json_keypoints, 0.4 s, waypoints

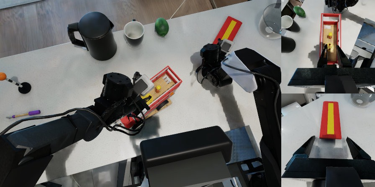R 516 -373 30, 64 -58 -50, -68 -74 -1, 96. L 323 5 226, 35 -63 -69, -87 -49 1, 25. Camera 169 52 816, 26 -5 -96, -18 -98 0
{"right": {"points": [439.0, -302.7, 90.1, 555.3, -329.8, 31.0, 477.1, -415.3, 29.9]}, "left": {"points": [281.1, 80.9, 309.3, 303.3, -5.7, 226.1, 342.1, 16.1, 225.8]}}

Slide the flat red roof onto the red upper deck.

{"right": {"points": [458.7, -320.6, 74.6, 574.8, -347.1, 14.9, 497.1, -433.1, 14.4]}, "left": {"points": [281.2, 80.8, 309.4, 303.1, -5.8, 226.1, 342.3, 16.2, 225.7]}}
